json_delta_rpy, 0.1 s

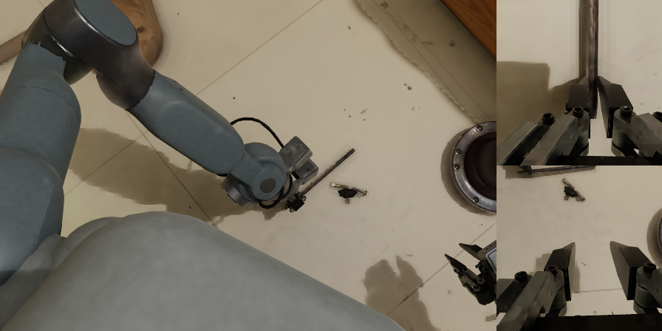R 279 -299 239, 25 46 -85, 89 -46 0, 32. L 268 -16 27, 10 -28 -95, -36 -90 23, 9. Camera 103 15 1207, 15 8 -99, 45 -89 0

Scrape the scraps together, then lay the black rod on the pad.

{"right": {"grip": 0.32}, "left": {"position": {"x": -5.4, "y": -4.4, "z": -1.9}, "grip": 0.00}}
